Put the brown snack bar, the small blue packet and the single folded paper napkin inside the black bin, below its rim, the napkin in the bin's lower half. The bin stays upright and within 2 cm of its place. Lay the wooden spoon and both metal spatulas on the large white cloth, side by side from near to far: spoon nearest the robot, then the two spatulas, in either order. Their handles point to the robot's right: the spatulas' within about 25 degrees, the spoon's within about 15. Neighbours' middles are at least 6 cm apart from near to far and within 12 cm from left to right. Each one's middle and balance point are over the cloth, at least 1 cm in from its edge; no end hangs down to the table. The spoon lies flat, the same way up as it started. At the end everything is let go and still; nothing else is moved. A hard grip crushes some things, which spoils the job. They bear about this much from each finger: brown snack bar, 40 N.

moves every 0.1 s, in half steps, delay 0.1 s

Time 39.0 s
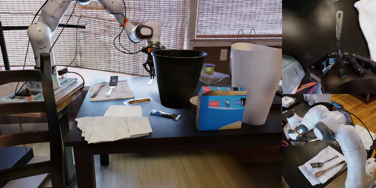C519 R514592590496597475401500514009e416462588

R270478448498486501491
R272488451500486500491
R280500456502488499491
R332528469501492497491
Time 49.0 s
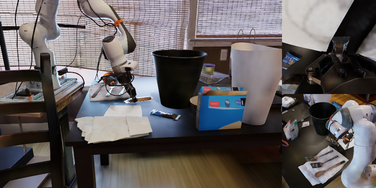C519 R492602528533594511463502593027e406456557

R478390514
R473410518503500505490
R470432520503500505490
R469462518504500507490
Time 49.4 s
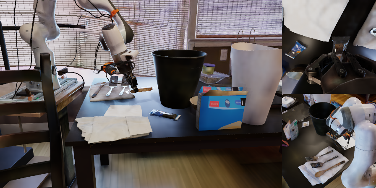C519 R493589528535593511463503593027e400450561

R472484516503500508490
R475494514503500508490
R479498511503502508490
R482496512504502507490
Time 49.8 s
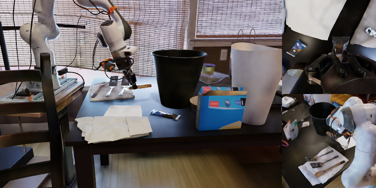C519 R492587528534593511463502593027e397448562

R483496511503500505490
R487494509
R490492507
R495494503
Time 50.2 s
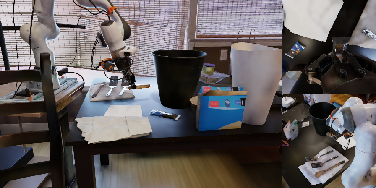C519 R490587529532594512463500593027e397447563

R497496502
hold
hold
hold
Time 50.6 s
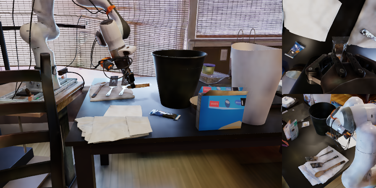C519 R489586530532594513463500593027e396447563

R503502498
R503502498
R503502498
R503502498
R503502498
R503502498
R502480499498496501490
R501458497494492502490
R499402498489484502490
R497352502487478502490
